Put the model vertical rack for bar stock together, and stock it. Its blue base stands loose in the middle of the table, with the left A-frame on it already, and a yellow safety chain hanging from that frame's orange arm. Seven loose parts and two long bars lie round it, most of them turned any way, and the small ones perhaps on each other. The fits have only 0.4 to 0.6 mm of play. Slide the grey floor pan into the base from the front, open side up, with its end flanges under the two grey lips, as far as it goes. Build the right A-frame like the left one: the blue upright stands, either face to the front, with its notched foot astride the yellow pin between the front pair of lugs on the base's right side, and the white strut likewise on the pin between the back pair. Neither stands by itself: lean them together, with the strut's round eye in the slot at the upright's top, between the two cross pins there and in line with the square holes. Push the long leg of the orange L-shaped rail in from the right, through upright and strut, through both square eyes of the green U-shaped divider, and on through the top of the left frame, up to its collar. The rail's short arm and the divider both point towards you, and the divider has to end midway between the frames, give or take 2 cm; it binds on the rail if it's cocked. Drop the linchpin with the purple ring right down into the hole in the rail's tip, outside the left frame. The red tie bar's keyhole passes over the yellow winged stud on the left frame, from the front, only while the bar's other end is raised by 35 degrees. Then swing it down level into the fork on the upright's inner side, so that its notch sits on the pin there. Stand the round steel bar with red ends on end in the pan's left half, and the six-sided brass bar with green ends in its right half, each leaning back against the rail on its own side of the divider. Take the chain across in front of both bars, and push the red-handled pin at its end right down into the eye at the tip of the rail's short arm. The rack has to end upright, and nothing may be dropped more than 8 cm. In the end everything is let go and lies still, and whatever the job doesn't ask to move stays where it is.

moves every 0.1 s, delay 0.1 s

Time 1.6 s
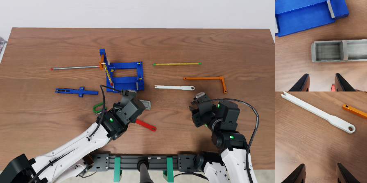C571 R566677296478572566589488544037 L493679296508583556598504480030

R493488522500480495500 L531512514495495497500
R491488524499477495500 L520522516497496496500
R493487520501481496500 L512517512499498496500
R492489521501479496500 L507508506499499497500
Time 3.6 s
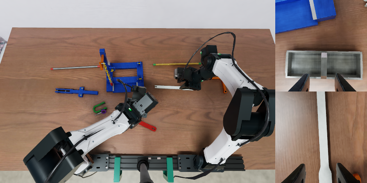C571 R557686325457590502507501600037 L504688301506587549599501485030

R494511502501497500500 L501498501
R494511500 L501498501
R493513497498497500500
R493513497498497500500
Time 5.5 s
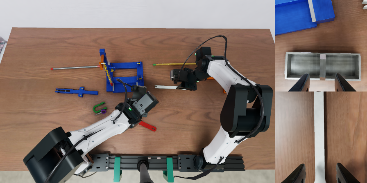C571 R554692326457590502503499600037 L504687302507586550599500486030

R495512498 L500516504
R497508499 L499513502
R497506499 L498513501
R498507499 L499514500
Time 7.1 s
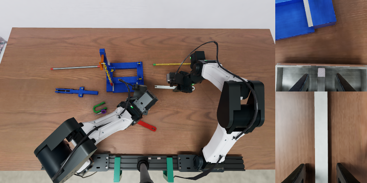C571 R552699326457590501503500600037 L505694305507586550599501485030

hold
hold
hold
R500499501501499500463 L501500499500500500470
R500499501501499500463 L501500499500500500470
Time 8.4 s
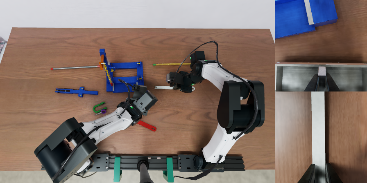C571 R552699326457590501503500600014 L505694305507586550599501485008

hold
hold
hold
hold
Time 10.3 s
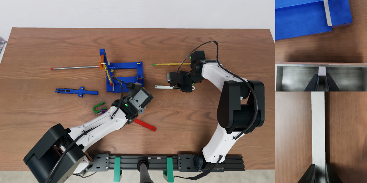C571 R552699326457590502502499600014 L499689304503587549599502490008

L478493509502489498493
L480497510502490499493
L480499511502490499493
L484499509502492499493
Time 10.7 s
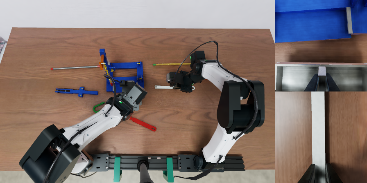C571 R552699326457590501502499600014 L492688307499587548600501501008

L489500510502494499493
L494500512503495499493
L496501513503496499493
L496500513502497500493
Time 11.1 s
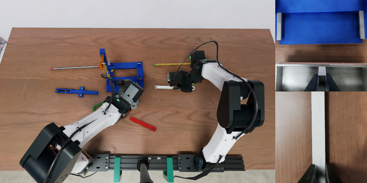C571 R552699326457590501502499600014 L489690309497588548600501504008

L496499514503498499493
L498497515503498499493
L500495513503499499493
L501494511503499499493
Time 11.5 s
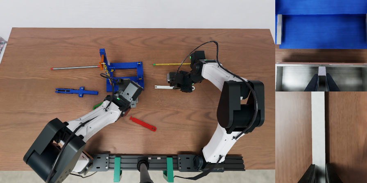C571 R552699326457590501502499600014 L488692310495588548600502506008

L502491511504499498493
L502490511504499498493
L502490511504499498493
L502490510504499498493
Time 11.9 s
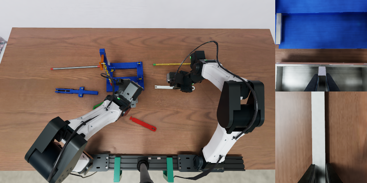C571 R552699326457590501502499600014 L488693311495588547600503506008

L502490509503499498493
L502491508503499498493
L502492506502499498493
L502495503
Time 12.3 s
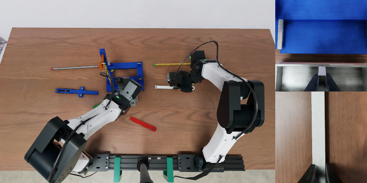C571 R552699326457590501502499600014 L488692312496587549600501507008

L501496502
L501497501
L500498500
hold
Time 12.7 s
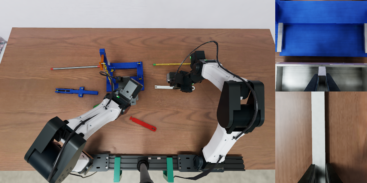C571 R552699326457590501502499600014 L488691313496587550600501507008

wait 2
L500500502
L500501505
L500502506501500500493
L501504506
L501506507
L500507506
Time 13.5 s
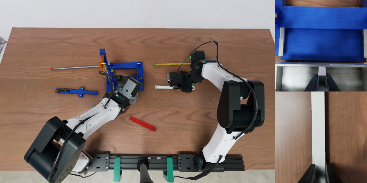C571 R552699326457590501502499600014 L488690315496586551600500508008

L501508504
L501509501
L501509500
L501508500
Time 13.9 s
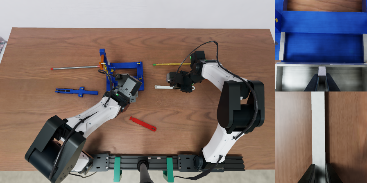C571 R552699326457590501502499600014 L488690316496586551600500508008

L501509500
L501507500
L501504500
hold
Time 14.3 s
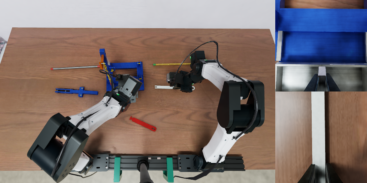C571 R552699326457590501502499600014 L488692316496586550600501507008

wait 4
L500501501
L500502502500501500493
L500502504
L499501505
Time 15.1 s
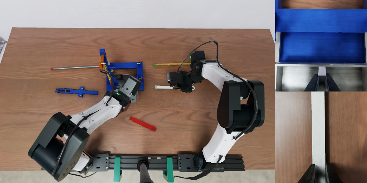C571 R552699326457590501502499600014 L488692317496586550600500507008

L500500507
L500500508
L500500505
L500500502
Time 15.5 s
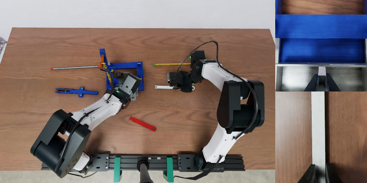C571 R552699326457590501502499600014 L488692319496586550600501507008

hold
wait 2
L499500504
L499500509
L499500512
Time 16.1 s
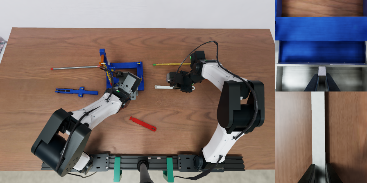C571 R552699326457590501502499600014 L488692320496586550600500506008

L499500512
L499500511
L500500509
L500500507
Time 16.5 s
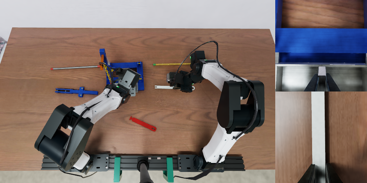C571 R552699326457590501502499600014 L487692325496586550600500507008

L499500507
L499500508
L499500508
L500500504
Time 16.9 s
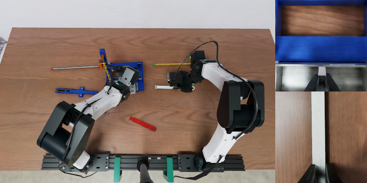C571 R552699326457590501502499600014 L487692327496586550600500507008

L500500502
L500500502
L500500502
L500500502
L500500502
L500500502
L500500502
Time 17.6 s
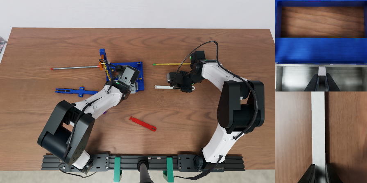C571 R552699326457590501502499600014 L487692328496587550600500507008

L500500502
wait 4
L500500501501500500527
L500500501500500500527
L500500498500500500518
L501503493
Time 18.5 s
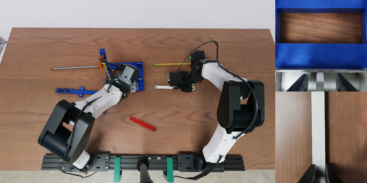C571 R552699326457590501502499600014 L488691330497586552600500506033

L501492489499500500500
L501480486501500499500
L503463477501499497500
L506447472502498495500
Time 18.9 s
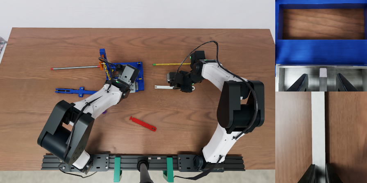C571 R552699326457590501502499600014 L487690327496587549600501506034

L511438465499494492500
L515437463497490488500
L512439459495486486500
L508442456494483485500
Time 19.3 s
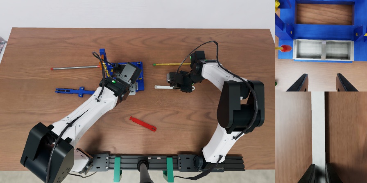C571 R552699326457590501502499600014 L487672317496590544599499510034

L501446454493481485500
L496448453493479486500
L488454455492477487500
L484458458492475488500
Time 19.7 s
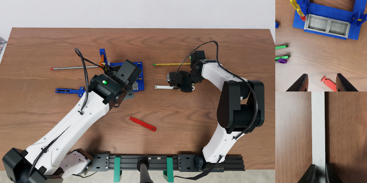C571 R552699326457590501502499600014 L486657305497594535597493525034

L480466464492474489500
L479473469492474490500
L478483479490473492500
L478491485489474494500
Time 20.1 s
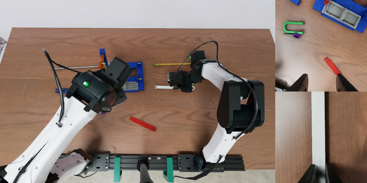C571 R552699326457590501502499600014 L479644293498597524586490550034

L480498494488474494500
L480504500488475494500
L479510508488475494500
L479513512488476494500
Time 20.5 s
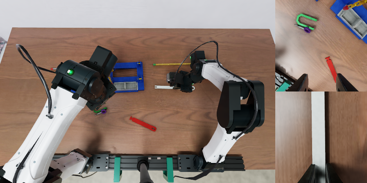C571 R552699326457590501502499600014 L471643294498599514569491572034

L478518516489479493500
L478521517489481493500
L481519514491484493500
L482519516494487493500
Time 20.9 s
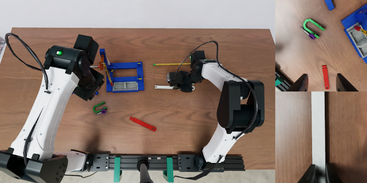C571 R552699326457590501502499600014 L461648301501600503550497587034

L481520516495488493500
L478522517495488494500
L487516509495493495500
L487516507496494495500
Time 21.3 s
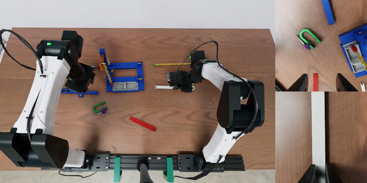C571 R552699326457590501502499600014 L452655308506600499537499593034

L483517509497493494500
L476522512496490494500
L485518506496493495500
L487520502496494495500
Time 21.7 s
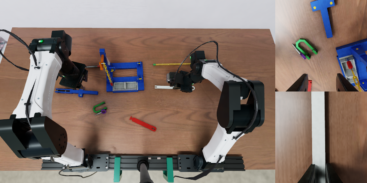C571 R552699326457590501502499600014 L444661313511599497528500596034

L484522501496494494500
L477530499494492493500
L485527495493494494500
L486526493494495494500
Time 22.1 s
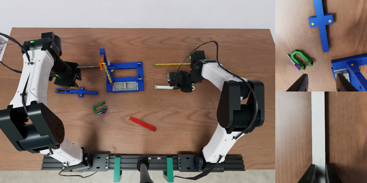C571 R552699326457590501502499600014 L436667317515599498520499598034

L484527494495494494500
L477533494494492493500
L480537491493492492500
L486535489494493492500
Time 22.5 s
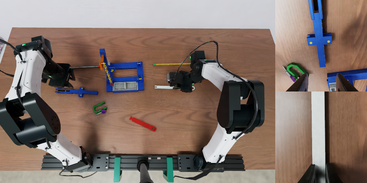C571 R552699326457590501502499600014 L426674319519598499512499599034

L492531488495495493500
L497526488495496494500
L503519488495498495500
L508518488495499495500
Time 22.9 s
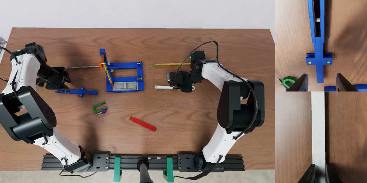C571 R552699326457590501502499600014 L420681320522598500506498600034

L510519490496499496500
L511520490496499496500
L511520488495499496500
L511518488495499496500
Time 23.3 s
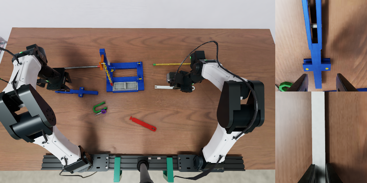C571 R552699326457590501502499600014 L419685320522597502506497600034

L512518489495499496500
L512518489495498496500
L512516488495498496500
L513513487495499496500
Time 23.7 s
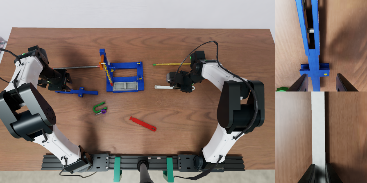C571 R552699326457590501502499600014 L419688321522597503506496600034

L512511487495499496500
L512510487495499497500
L512509487494499497500
L512509487494499497500
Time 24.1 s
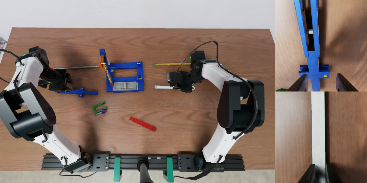C571 R552699326457590501502499600014 L419689321523597502506496600034

L510506490496499497500
L507504494497498498500
L505501497
L503500499
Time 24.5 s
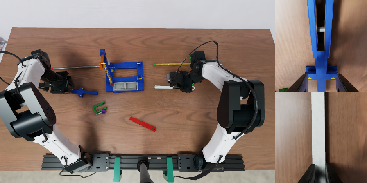C571 R552699326457590501502499600014 L421691318525597500505499600034

L503500499
L502500499
hold
hold
